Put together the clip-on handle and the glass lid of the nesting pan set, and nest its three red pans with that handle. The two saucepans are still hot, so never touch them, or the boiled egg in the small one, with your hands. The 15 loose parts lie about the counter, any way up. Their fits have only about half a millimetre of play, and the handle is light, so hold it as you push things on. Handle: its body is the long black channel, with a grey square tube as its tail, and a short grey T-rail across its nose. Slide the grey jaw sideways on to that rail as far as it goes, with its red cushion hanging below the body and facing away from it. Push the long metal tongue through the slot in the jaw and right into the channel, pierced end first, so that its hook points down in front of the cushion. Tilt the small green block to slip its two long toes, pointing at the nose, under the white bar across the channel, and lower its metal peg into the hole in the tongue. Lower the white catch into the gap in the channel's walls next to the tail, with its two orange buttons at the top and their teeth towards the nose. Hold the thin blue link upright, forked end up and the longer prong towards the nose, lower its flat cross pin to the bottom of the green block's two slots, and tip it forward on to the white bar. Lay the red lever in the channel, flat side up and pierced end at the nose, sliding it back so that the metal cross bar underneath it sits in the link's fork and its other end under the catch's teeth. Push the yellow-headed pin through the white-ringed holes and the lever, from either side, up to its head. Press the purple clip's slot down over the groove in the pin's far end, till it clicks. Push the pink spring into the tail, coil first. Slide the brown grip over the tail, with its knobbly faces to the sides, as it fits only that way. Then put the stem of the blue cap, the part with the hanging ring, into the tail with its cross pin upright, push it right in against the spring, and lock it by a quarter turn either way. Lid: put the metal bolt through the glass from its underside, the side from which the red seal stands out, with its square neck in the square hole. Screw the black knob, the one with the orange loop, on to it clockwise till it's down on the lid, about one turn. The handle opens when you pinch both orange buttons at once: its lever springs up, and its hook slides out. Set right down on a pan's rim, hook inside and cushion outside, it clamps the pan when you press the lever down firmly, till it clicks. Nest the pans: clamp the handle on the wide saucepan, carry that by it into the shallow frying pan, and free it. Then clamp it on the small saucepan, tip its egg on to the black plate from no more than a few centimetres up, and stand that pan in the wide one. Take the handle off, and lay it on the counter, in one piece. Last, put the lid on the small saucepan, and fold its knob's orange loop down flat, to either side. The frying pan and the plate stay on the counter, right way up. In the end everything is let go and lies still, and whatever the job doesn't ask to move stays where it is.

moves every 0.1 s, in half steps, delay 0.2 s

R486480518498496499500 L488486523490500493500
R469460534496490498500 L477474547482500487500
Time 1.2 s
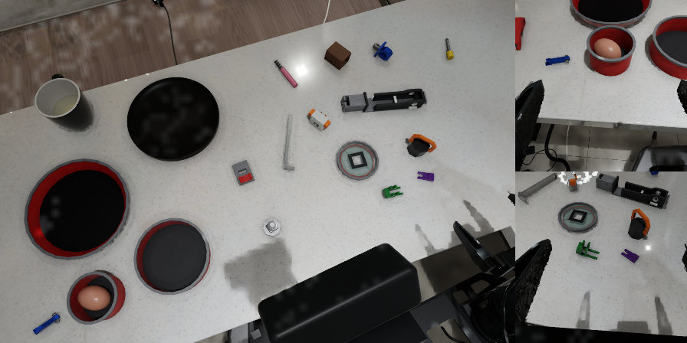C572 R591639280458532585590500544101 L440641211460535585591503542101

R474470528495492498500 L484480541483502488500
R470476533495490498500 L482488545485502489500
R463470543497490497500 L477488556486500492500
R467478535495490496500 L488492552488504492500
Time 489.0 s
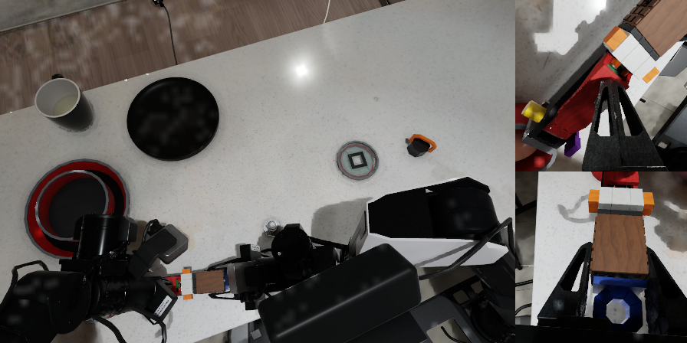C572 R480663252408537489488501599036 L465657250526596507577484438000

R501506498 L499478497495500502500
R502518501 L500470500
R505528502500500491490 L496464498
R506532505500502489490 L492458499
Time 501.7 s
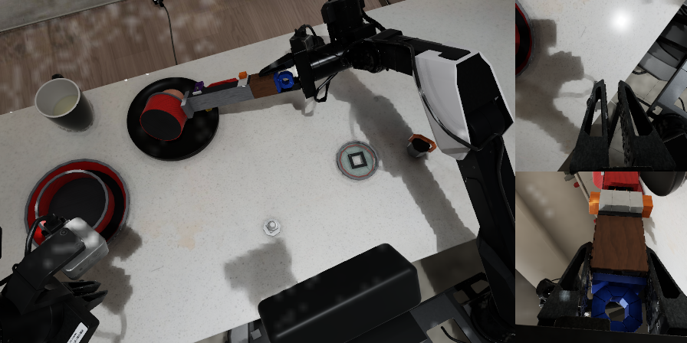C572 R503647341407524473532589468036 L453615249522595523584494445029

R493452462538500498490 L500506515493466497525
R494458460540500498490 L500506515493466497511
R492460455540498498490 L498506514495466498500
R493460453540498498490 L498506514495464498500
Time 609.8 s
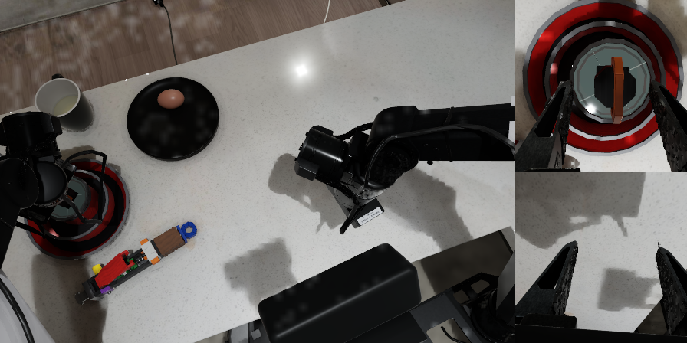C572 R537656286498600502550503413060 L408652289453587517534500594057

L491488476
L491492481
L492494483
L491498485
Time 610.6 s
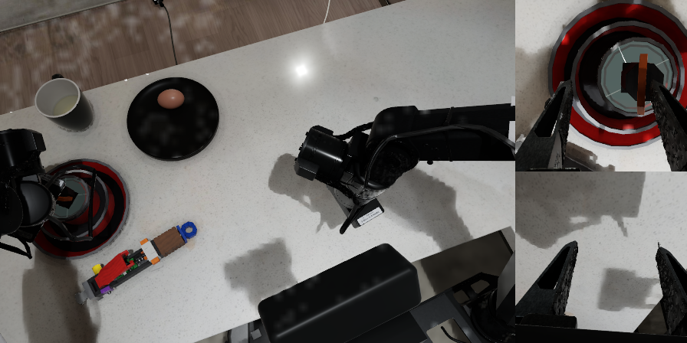C572 R537656286498600502550503413060 L405650282453587517534500594057

L491504485
L492506488
L492506488
L492508488
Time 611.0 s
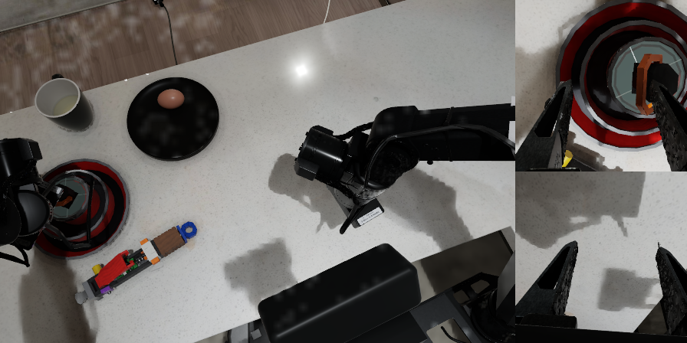C572 R537656286498600502550503413060 L404652279453587517534500594057

L493508490
L493510490
L494512493
L496506494
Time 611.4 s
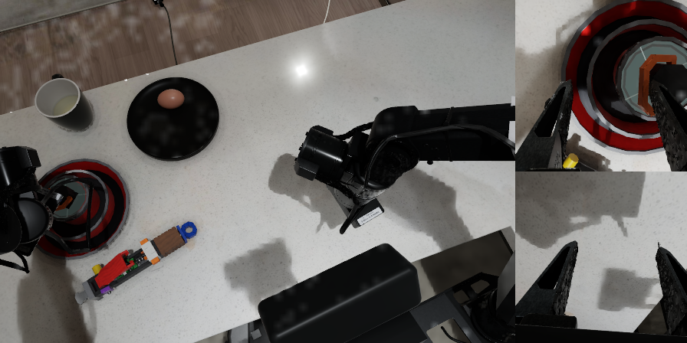C572 R537656286498600502550503413060 L404654278453587517534500594057

L497506497
L496508498
L496506498
L496508498
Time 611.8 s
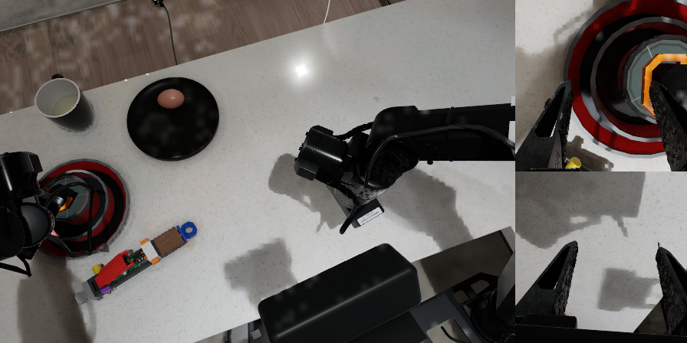C572 R537656286498600502550503413060 L403656277453587517534500594057

L496510498499500502500
L498508499
L498504499
L498506499
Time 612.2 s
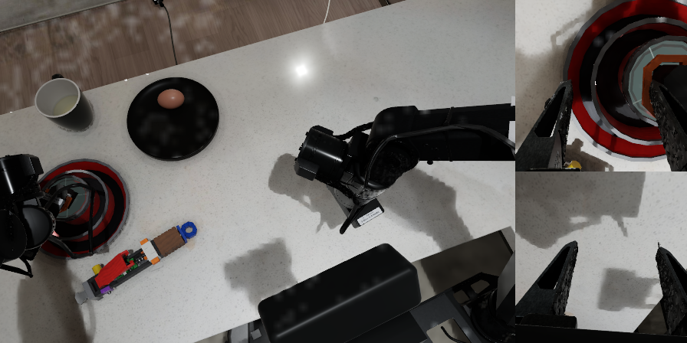C572 R537656286498600502550503413060 L403657277453586517533499594057

L498506499
L498504499
L498504499
L500506500
L500504500
L501504498
L501504498
L501504498
hold
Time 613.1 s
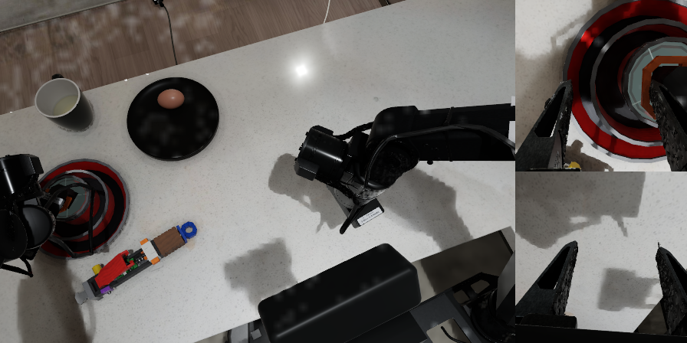C572 R537656286498600502550503413060 L403657277452586518534499594057

hold
L502490501
L502478501
L506474511
L507470523
L511470538506500501500
L512472541506500501500
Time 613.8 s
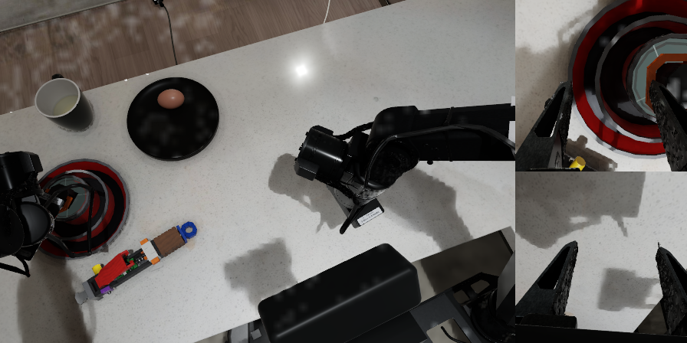C572 R537656286498600502550503413060 L404655277453587514534503594057

L511476538506500501500
L506480525
L504480521
L504478520
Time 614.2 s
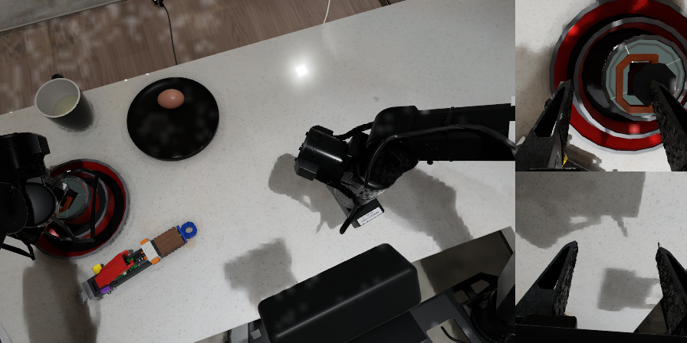C572 R537656286498600502550503413060 L406654283454587515534502594057

L505478522505500502500
L506480520
L505480522
L506478520
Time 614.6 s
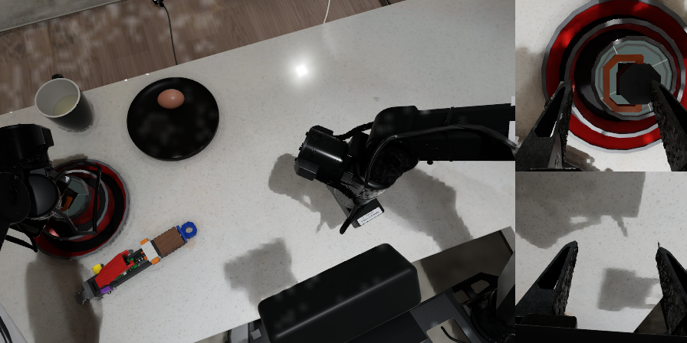C572 R537656286498600502550503413060 L406653285453587515534503594057

L503480517506500501500
L501482512506500501500
L499482506
L500484504
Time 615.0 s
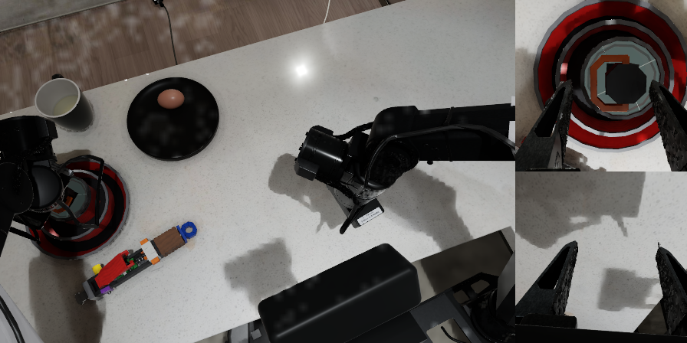C572 R537656286498600502550503413060 L407652287453587515534502594057

L500484504
L500484504
L500486504
L500488504
L501492503
hold
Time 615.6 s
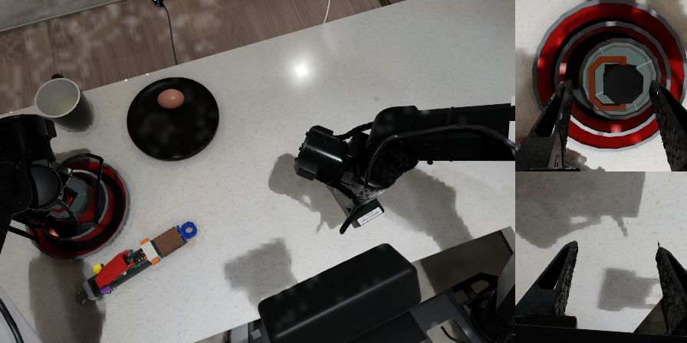C572 R537656286498600502550503413060 L407651288453587516534501594057

hold
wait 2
L500486500
L500470500
L499460502
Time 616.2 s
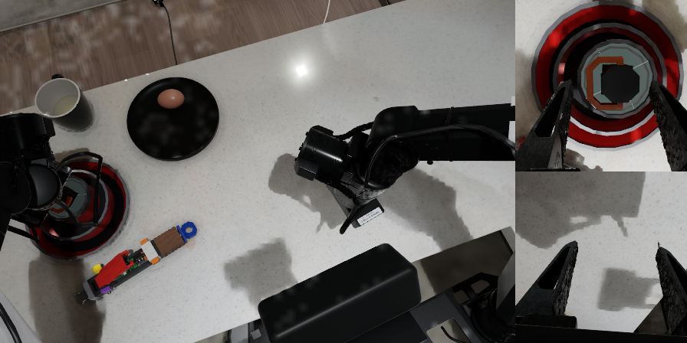C572 R537656286498600502550503413060 L407650288453587516534501594057

L499462502
L499480502
L499496502
L499504502
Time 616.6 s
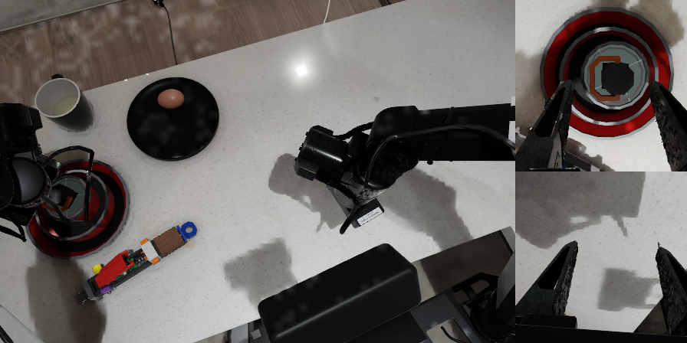C572 R537656286498600502550503413060 L407642288453587518534499594057

L500506500
L500504500
hold
hold
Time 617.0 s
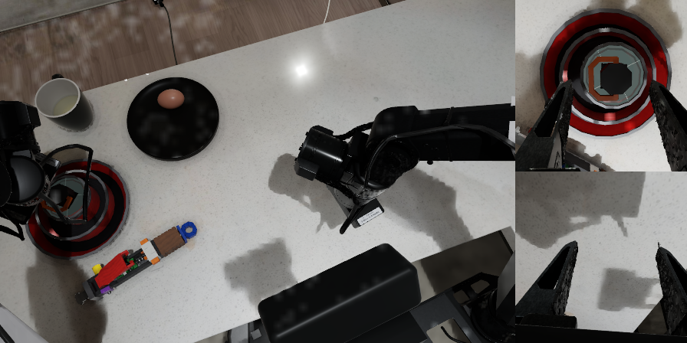C572 R537656286498600502550503413060 L407642288453587517534500594057

hold
hold
hold
hold
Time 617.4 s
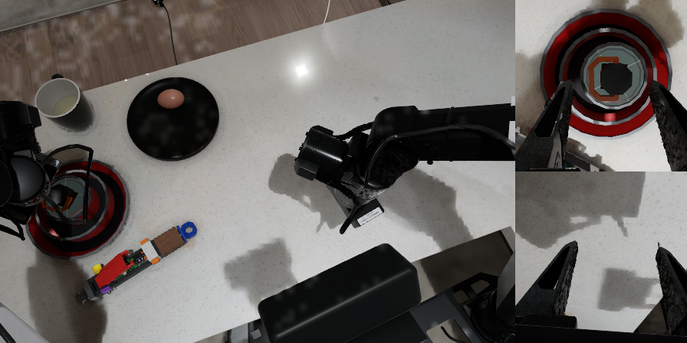C572 R537656286498600502550503413060 L407642288453587517534500594057

hold
hold
hold
hold
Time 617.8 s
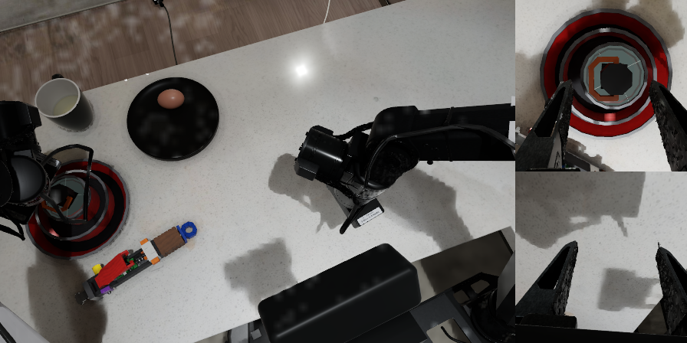C572 R537656286498600502550503413060 L407642288453587517534500594057

hold
hold
hold
hold
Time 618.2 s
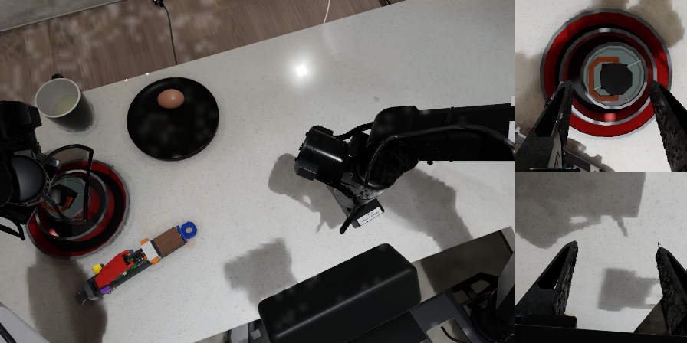C572 R537656286498600502550503413060 L407642288453587517534500594057

done
